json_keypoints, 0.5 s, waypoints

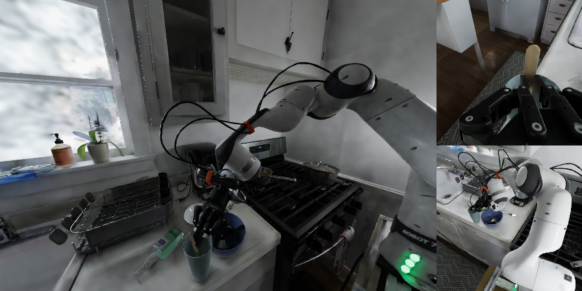R 335 590 144, -42 79 -45, 89 46 -1, 16. Camera 48 671 495, 85 -48 -22, -50 -87 -3
{"arm": {"points": [384.8, 495.4, 197.8, 318.9, 582.1, 144.1, 350.6, 598.5, 143.7]}}

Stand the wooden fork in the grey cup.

{"arm": {"points": [385.7, 499.7, 187.0, 329.7, 590.2, 130.6, 347.6, 599.1, 130.7]}}
